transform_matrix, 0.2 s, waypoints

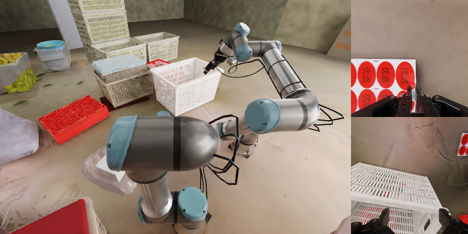R 376 -349 420, 50 0 -86, -1 100 0, 87. L 327 122 41, -1 0 -100, -5 100 0, 9. Camera -111 530 846, 51 -58 -64, -75 -66 1
right matrix: -0.865 -0.014 0.502 0.376 -0.014 1.000 0.004 -0.349 -0.502 -0.004 -0.865 0.420; gripper: 0.087
left matrix: -0.999 -0.047 -0.007 0.327 -0.047 0.999 0.004 0.122 0.007 0.004 -1.000 0.041; gripper: 0.009

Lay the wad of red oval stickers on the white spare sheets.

left matrix: -0.999 -0.049 -0.005 0.329 -0.049 0.999 0.000 0.097 0.005 0.001 -1.000 0.112; gripper: 0.000
